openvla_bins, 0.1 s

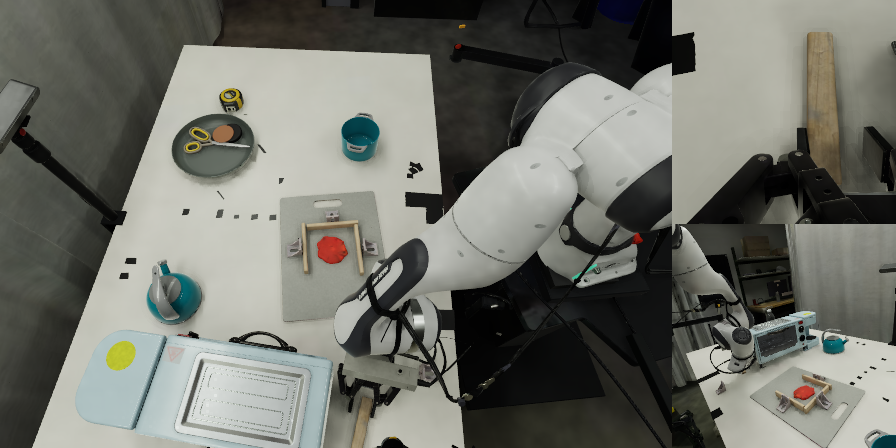R 55 396 822, -17 94 30, -97 -21 9, 44. Camera 930, 0 -48 -88

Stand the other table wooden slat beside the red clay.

128 128 128 129 127 128 128
